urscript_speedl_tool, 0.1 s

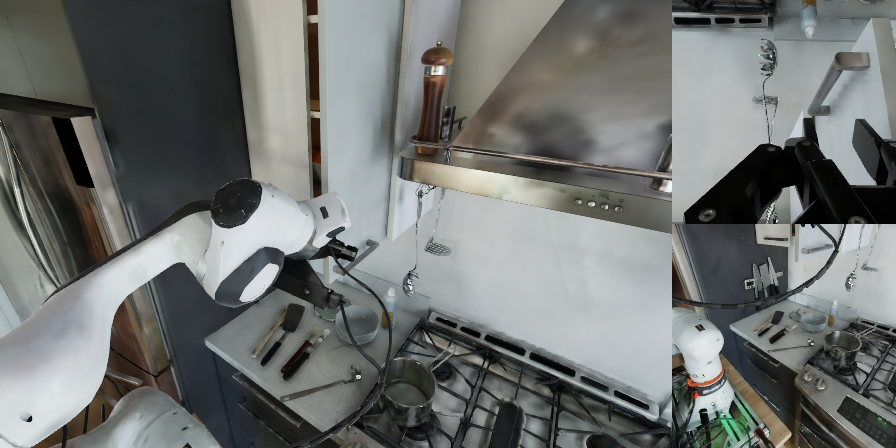R 13 364 603, 40 62 67, -84 -4 54, 34. Camera 988, 0 44 90, 100 0 0

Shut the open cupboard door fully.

speedl(in_tool([-0.043, 0.016, 0.062, 0.04, 0.01, 0.00]), a=5)
rq_move(158)
